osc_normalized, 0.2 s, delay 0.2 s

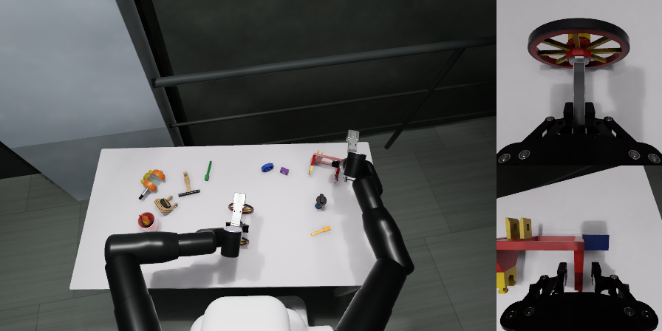R 629 -416 110, 45 -15 -88, -30 -95 1, 27. L 422 16 63, 49 -10 -86, -20 -98 0, 12. Camera 50 -2 1277, 46 -3 -89, -6 -100 0

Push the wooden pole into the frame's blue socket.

[0.000, 0.000, 0.000, 0.000, 0.000, 0.000, 0.22, 0.000, 0.000, -0.006, 0.000, 0.000, 0.000, 0.31]
